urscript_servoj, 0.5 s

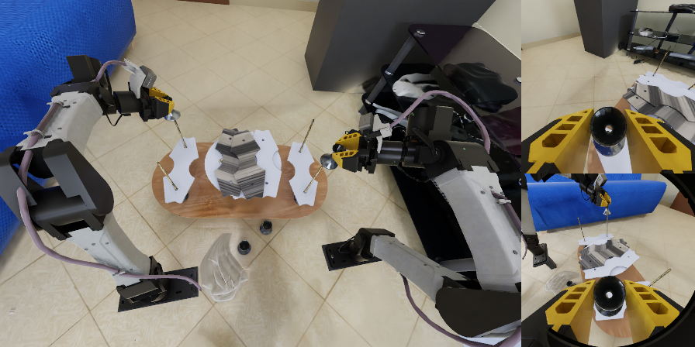R joints -11 55 58 -55 -59 -49, 232 -210 445, 47 78 -40, 86 -51 2, 35. L joints 9 114 101 -36 61 44, 500 245 408, 46 -81 -37, -87 -50 1, 36. Camera -31 75 835, 48 -15 -86, -17 -98 8
servoj([-0.1929, 0.9628, 1.0148, -0.9635, -1.0224, -0.8541]) # right
rq_move(159) # right
servoj([0.1597, 1.9909, 1.7665, -0.6273, 1.0673, 0.7671]) # left
rq_move(157) # left

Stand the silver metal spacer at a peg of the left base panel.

servoj([-0.1856, 0.9628, 1.0022, -0.9634, -1.0059, -0.8387]) # right
rq_move(255) # right
servoj([0.1586, 1.9933, 1.7376, -0.5964, 1.0647, 0.7664]) # left
rq_move(255) # left
